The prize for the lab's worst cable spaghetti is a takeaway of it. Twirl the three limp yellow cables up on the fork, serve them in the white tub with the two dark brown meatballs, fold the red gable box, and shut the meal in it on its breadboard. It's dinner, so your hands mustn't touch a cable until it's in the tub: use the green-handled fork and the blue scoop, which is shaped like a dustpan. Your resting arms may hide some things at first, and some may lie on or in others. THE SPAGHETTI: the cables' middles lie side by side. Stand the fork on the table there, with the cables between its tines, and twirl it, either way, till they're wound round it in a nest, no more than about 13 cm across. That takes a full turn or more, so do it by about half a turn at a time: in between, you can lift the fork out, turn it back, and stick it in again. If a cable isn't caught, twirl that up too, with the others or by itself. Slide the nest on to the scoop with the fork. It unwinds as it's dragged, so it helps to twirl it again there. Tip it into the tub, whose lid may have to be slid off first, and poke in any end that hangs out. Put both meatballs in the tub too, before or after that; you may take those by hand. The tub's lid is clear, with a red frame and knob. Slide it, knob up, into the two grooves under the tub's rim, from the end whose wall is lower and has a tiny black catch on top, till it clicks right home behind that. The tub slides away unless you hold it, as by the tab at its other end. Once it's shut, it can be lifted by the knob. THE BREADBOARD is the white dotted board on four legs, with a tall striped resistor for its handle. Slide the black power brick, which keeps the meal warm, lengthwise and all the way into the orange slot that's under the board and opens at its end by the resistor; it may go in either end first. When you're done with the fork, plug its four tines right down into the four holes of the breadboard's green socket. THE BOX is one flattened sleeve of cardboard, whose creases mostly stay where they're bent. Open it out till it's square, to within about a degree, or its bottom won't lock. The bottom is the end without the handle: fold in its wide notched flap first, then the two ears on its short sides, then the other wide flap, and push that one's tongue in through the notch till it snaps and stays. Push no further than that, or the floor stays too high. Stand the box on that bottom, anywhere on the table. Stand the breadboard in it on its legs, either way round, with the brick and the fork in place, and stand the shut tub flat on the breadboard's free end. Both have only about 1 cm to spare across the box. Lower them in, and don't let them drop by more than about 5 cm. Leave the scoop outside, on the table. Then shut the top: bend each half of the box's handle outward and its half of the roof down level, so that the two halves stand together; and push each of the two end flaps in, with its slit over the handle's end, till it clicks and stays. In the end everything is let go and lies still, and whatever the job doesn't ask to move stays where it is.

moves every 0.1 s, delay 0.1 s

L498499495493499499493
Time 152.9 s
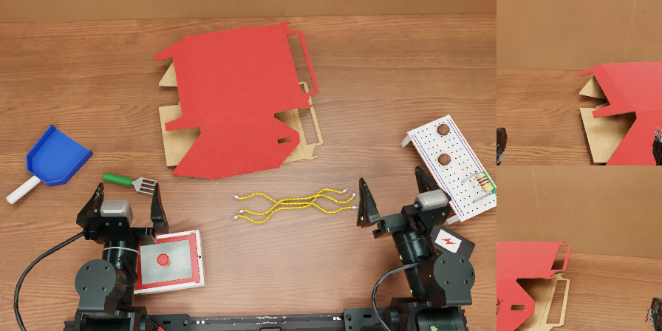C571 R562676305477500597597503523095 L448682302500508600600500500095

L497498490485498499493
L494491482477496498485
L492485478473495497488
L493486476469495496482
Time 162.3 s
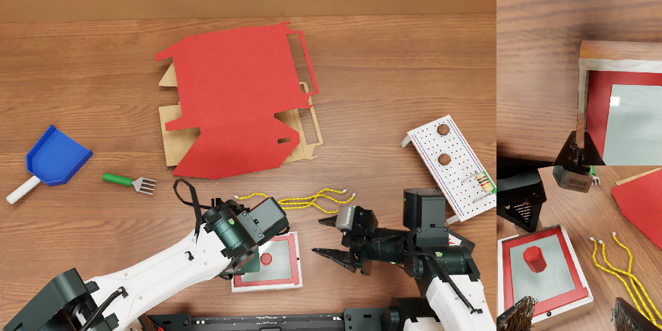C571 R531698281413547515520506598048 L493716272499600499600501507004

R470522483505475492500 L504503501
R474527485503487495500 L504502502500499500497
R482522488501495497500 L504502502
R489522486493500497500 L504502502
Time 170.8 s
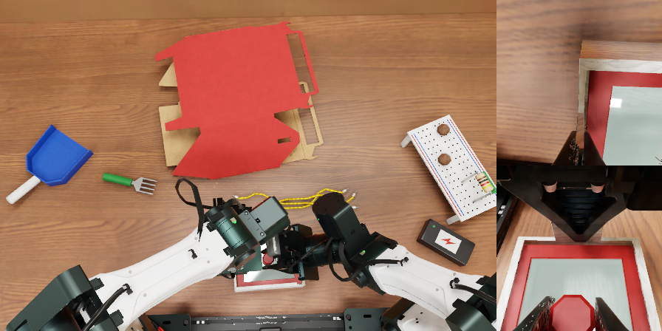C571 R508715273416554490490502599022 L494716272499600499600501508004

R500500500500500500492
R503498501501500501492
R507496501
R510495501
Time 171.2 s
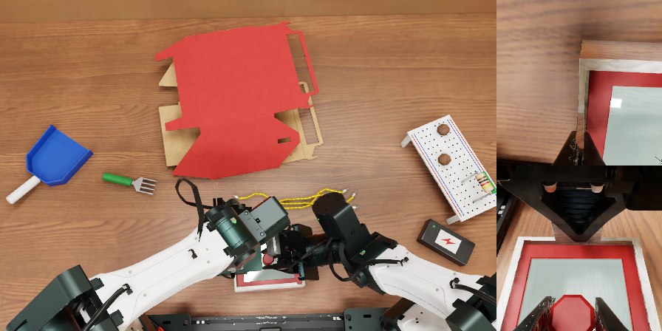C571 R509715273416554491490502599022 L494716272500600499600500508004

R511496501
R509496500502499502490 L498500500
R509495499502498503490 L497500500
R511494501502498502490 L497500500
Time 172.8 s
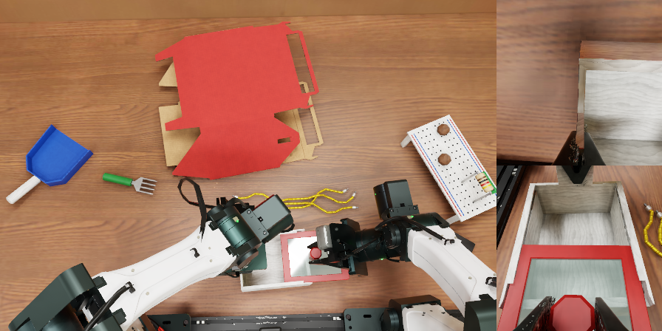C571 R532713275419557491492504600022 L497716272503600498599497510004

R521494510506498494490 L490501501502501503497
R521494510506498494490 L490501501502502504497
R521494510506498495490 L490501500502502504497
R520494510506498496490 L491501500502501504497
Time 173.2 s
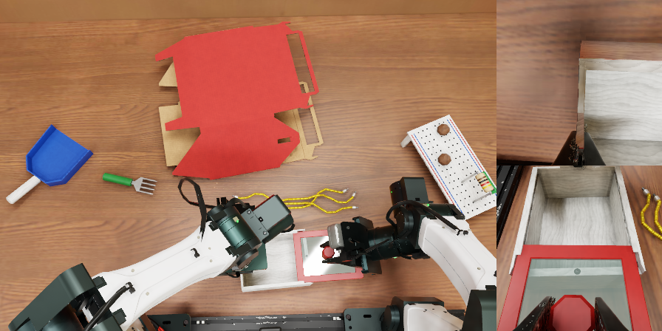C571 R539712276422562491492505600022 L497716272503600498600497509004

R519494510507497496490 L491501500502501503497
R512495509507497497490 L493501500
R506495509507497499490 L494501499
R500495504504498501490 L494500498
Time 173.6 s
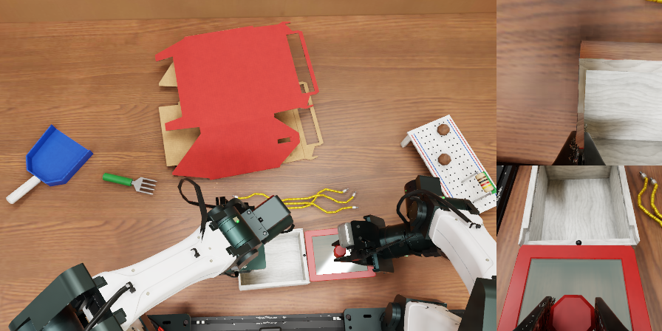C571 R544713276425565492492503600022 L496716273501600499600499509004

R498496500501499502490 L494500498
R498496500 L495500498
R498496500 L495500498
R498496500 L495500498
R498496500 L495500498
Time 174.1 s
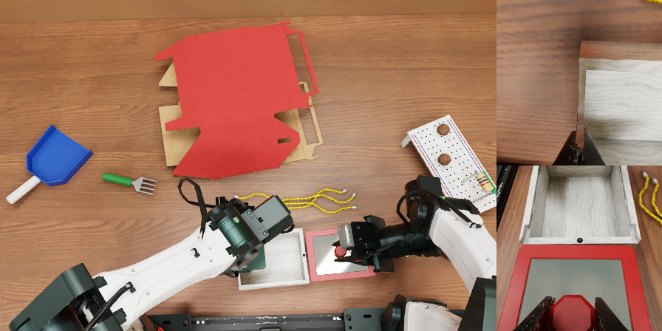C571 R544713276425565491491502600022 L496716273501600500600499509004

R498496501 L495500498
R498496502 L495500498
R498496502 L496500498
R498496502 L497500498
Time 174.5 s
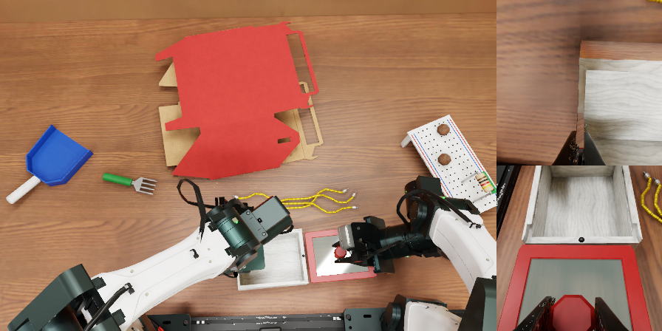C571 R544713276425565491490503599022 L495716273501600500600499509004

R498497502 L498500499
R498497503 L498500499
R498496503 L498500499
R498497502 L498500499
R498497503 L498500499
R498497503 L498500499
R503495517503506503490 L499500499500501501531
R507493531504512505490 L499500500500501501531
R516494551504521506490 L505485503501500498518
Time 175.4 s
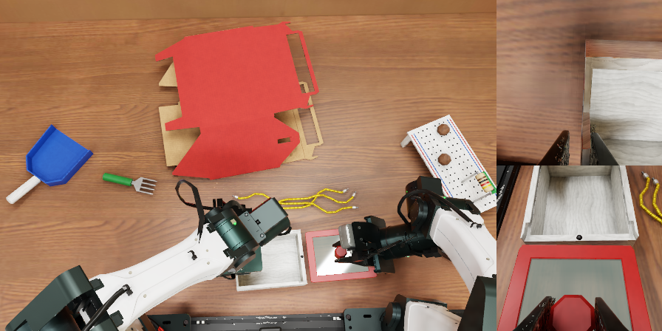C571 R544713277424564493493503600022 L493717272499600499600501508024

R523494565504528506490 L511469506502500495500
R527495571502533507490 L509451513504505493500
R528494570499536509490 L507439521505510491500
R528498565495538511490 L489458528504523492500
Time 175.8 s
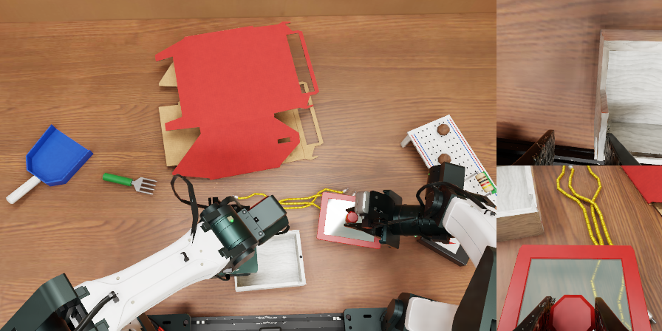C571 R552714297424562520520493598022 L490709271495600497600505506033

R528502560491539512490 L475480533502534494500
R523504552489537513490 L466492535501544496500
R519507544487534514490 L464495536501550496500
R512517528486526513490 L465494539502554496500
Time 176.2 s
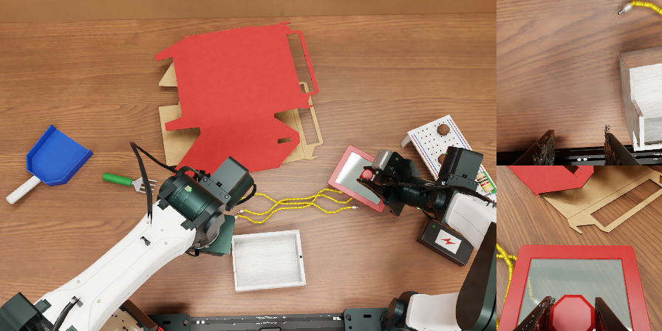C571 R562714320433556550554489584022 L479702281498600498598501481033

R507526516487519510490 L466493541502556496500
R502529504490511507490 L466493543503556496500
R499526500493506504490 L466493546504556496500
R498519500496503503490 L464492546504556497500
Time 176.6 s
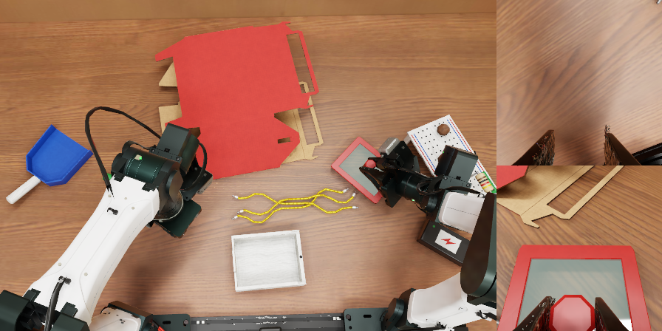C571 R565723325439555557569502573022 L462703292499600496576498435033

R498514500498502501490 L463492547504556497500
R498508500 L462492548505556497500
R498505500 L461493548505555497500
R500504501499501500525 L460493548505555498500
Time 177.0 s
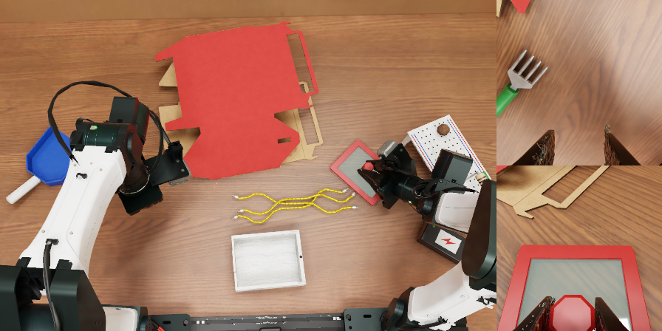C571 R565725326439555557570503572022 L446702303498600495536496407033

R502503502499501499525 L459494548504554498500
R502502502500501499516 L467509538503547497500
R502501503 L476524527502539497500
R504487505502501499500 L489532518502526497500
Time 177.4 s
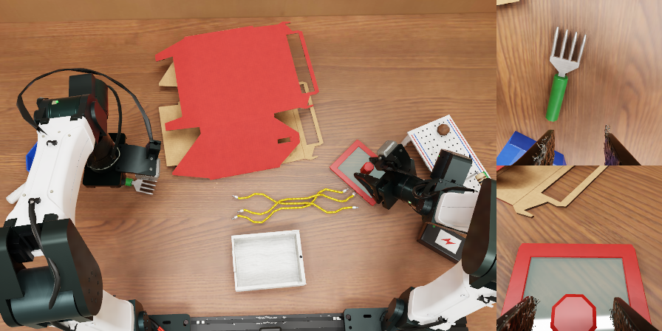C571 R565726326439555557570503572046 L434705313498600495496495400033

R506473507505500498500 L497535510501516497500
R508457507506500498500 L502530506501508497500
R511446509509500498500 L502523505501504497500
R511448508509499498500 L502512507502501497500
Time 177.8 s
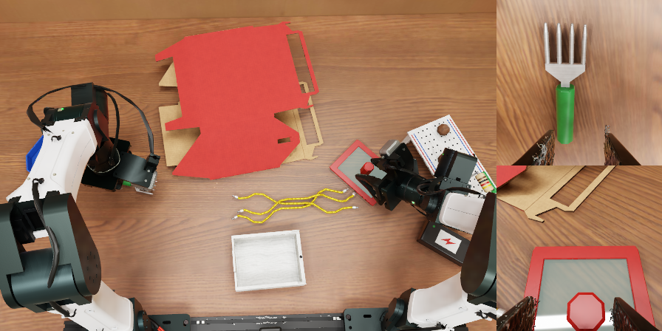C571 R566718324438556556570506571046 L432716314497600495478495403033

R509454506508499498500 L502506508502500497500
R508463506508499497500 L503501511503499497500
R507469507508499497500 L504499513504499497500
R506478508507500498500 L503499512504499497500
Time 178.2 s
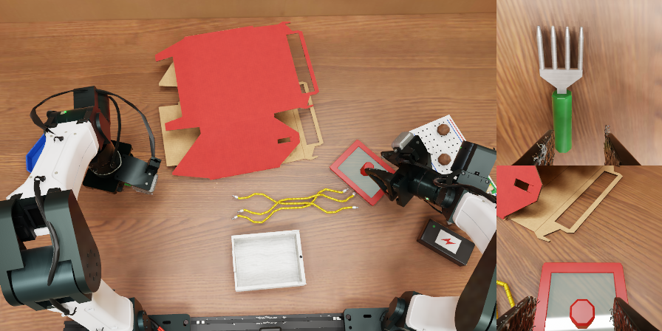C571 R567709323438555556570505572046 L432717314497600495478495403033

R505483508506500498500 L503499512504499497500
R504493505503501498500 L503499512504499497500
R503500503500501499500 L504499512504499497500
R503500502 L504499512504499497500
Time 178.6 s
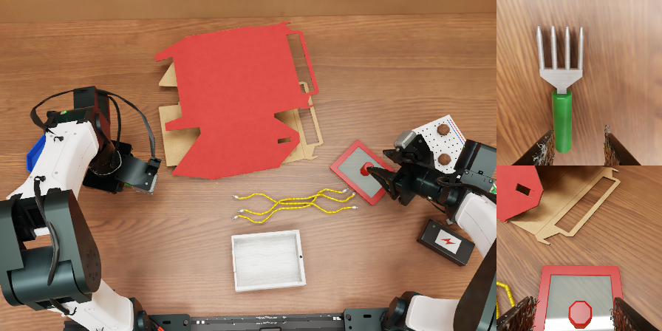C571 R567708323438554557569504572046 L432717314497600495478495403033

R503500503 L504499510503499497500
R503499503 L504499510503499497500
R503500503 L504499510503499497500
R503500503 L504499510503499497500
R503499503 L504499510503499497500
R503499503 L503499509502499497500
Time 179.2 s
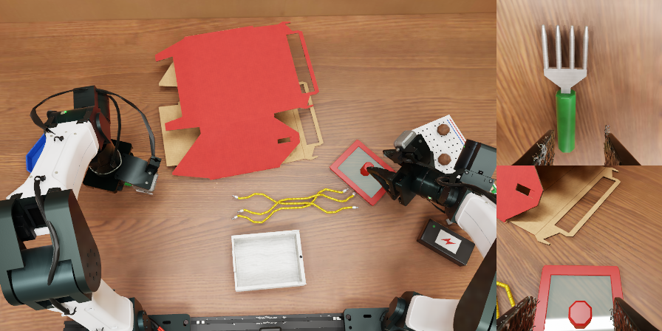C571 R567708323438554557569504572046 L433717315498600496478496403033

R503499503 L502498508502499498500
R503500503 L501498506
R503499503 L501498504
R503499503 L500498504
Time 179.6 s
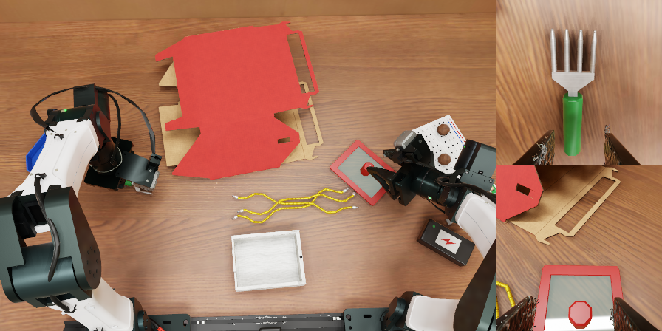C571 R567708323438555557569504572046 L433717316500600497478497402033

R503499503 L500498504
R503499503 L500498504
R503499503 L500498504
R503499503 L500498504
R503499502 L500498503
R503499502 L500499502
R502499502
R501499502
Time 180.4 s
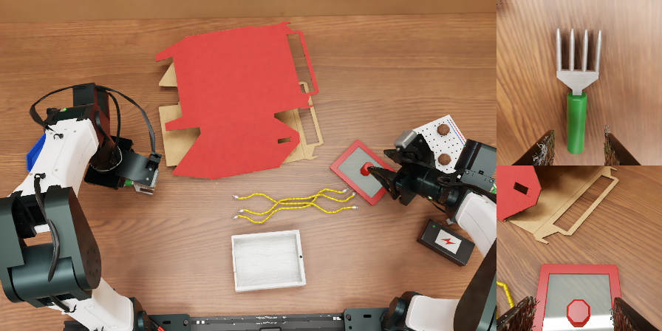C571 R568708323439555557570504571046 L433717317500600498478498402033

R501499502
R501499502
R501498502
R501498502
R501498502
R501499501
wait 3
L501508500
L502517500
L503523496
L505527490496500499500
L505526487495500499500
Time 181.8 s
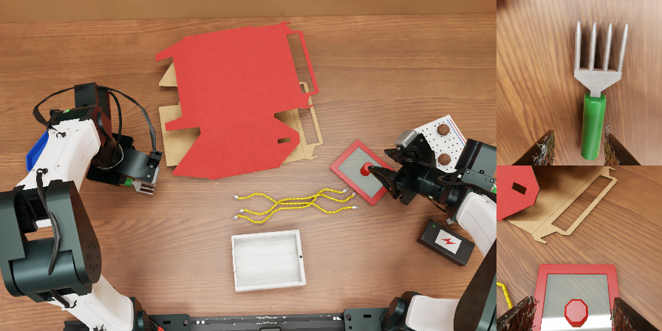C571 R568708323439555557570503571046 L433720320499600502479502402033

L504524488495500499500
L503521488496501499500
L503520488496501499500
L504515488496501499500
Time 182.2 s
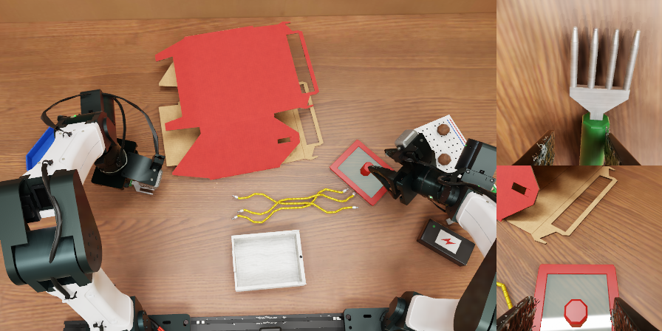C571 R568708323439555557570503571046 L433726320499600501479501402033

L504514488496501499500
L503513488496501499500
L502512489497501499500
L503512489497501499500
L503512489497501499500
L503512489496501499500
L503512490497501499500
L503512490497501499500
L503512489497501499500
L503512489497501499500
L503512489496501499500
L503511490497501499500
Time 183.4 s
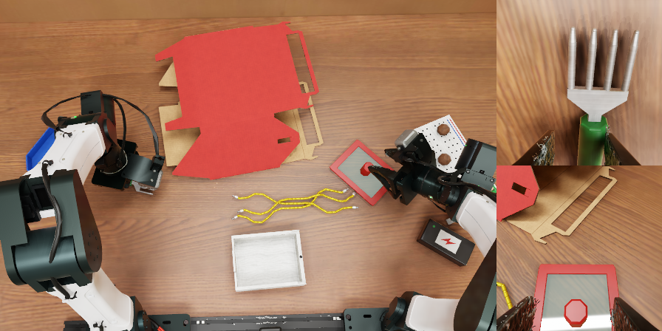C571 R568708323439555557570503571046 L433726320499600501480501402033

L503511489496501499500
L503507488496501499500
L503506489497501500500
L503506489497501500500
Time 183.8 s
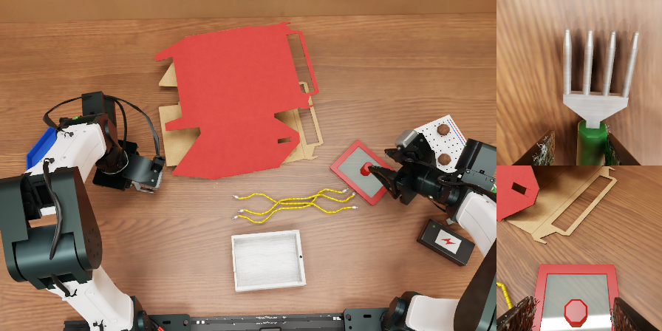C571 R568708323439555557570503571046 L433728320500600501480501402033

L503506489497501500500
L502505489497501500500
L502505489497501500500
L502505489497501500500
L503505489497501500500
L503505489497501500500
L502503492
L501503493
L501503494
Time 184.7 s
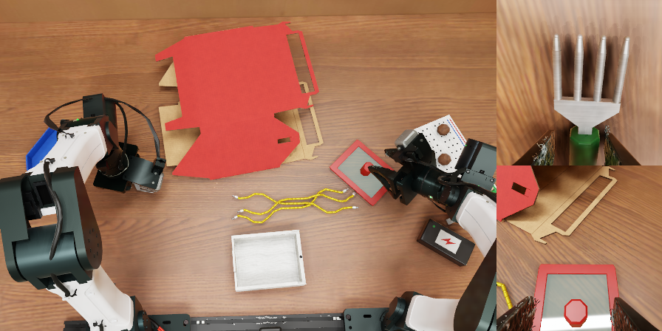C571 R568708323439555557570503571046 L433729318500600500480500402033

L501501496
L500501497
L500501497
L500501497
L500501497
L500501497
L500500497
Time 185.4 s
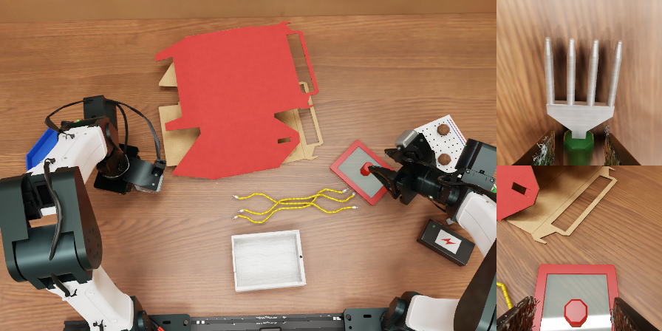C571 R568708323439555557570503571046 L433729318500600499480499402033

hold
hold
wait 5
L500500499499501500466
L500500499499501500466
